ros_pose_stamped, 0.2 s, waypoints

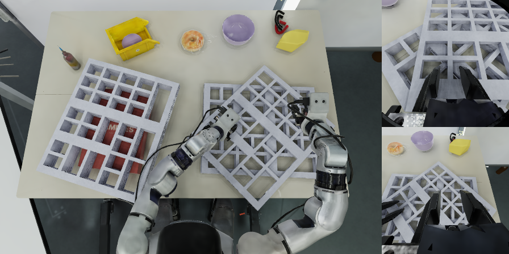R 406 -327 187, 78 2 -63, 2 -100 0, 34. L 394 -138 50, 53 -57 -63, -73 -69 1, 35. Camera 149 2 880, 26 1 -97, 1 -100 -1
right_pose: {position: {x: 0.4055, y: -0.3269, z: 0.1867}, orientation: {x: -0.902, y: -0.011, z: -0.431, w: 0.005}}
right_gripper: {position: 0.0345}
left_pose: {position: {x: 0.3939, y: -0.1376, z: 0.0497}, orientation: {x: 0.829, y: -0.355, z: 0.395, w: 0.175}}
left_gripper: {position: 0.0348}

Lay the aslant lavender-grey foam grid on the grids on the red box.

right_pose: {position: {x: 0.4057, y: -0.3269, z: 0.1867}, orientation: {x: -0.902, y: -0.011, z: -0.431, w: 0.006}}
right_gripper: {position: 0.0349}
left_pose: {position: {x: 0.3924, y: -0.1366, z: 0.0389}, orientation: {x: 0.832, y: -0.352, z: 0.393, w: 0.174}}
left_gripper: {position: 0.0331}
